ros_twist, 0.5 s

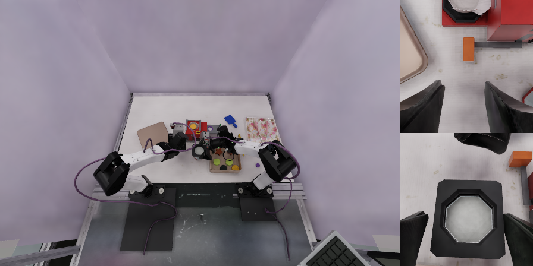R 221 4 95, -2 92 -39, 100 0 -5, 85. L 272 138 81, 75 -1 -66, -2 -100 -1, 50. Camera -164 14 945, 51 -1 -86, 0 -100 1

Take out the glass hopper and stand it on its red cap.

right_twist: {linear: {x: 0.000, y: 0.000, z: 0.003}, angular: {x: 0.00, y: 0.00, z: 0.00}}
right_gripper: {position: 0.086}
left_twist: {linear: {x: 0.000, y: 0.000, z: 0.000}, angular: {x: 0.00, y: 0.00, z: 0.00}}
left_gripper: {position: 0.048}
